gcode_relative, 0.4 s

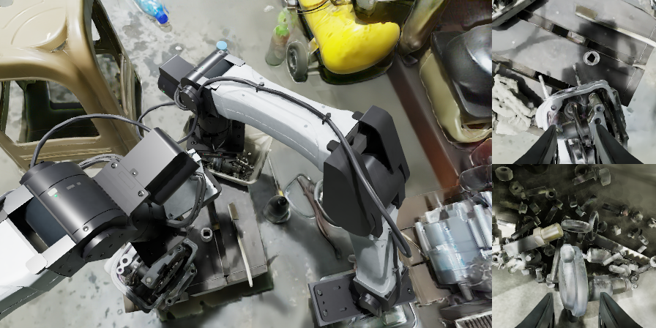R 318 -72 63, -7 -5 -100, -26 -96 7, 31. L 177 36 188, 12 -24 -96, -90 -44 0, 26. Camera 57 -2 716, 33 -18 -93, -21 -97 11

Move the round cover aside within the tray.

T1 G91 G1 X0.1 Y-0.4 Z-0.5 A0.0 B0.0 C0.0 S32.4
T2 G91 G1 X-0.1 Y-0.7 Z0.2 A0.3 B0.2 C-0.4 S26.4
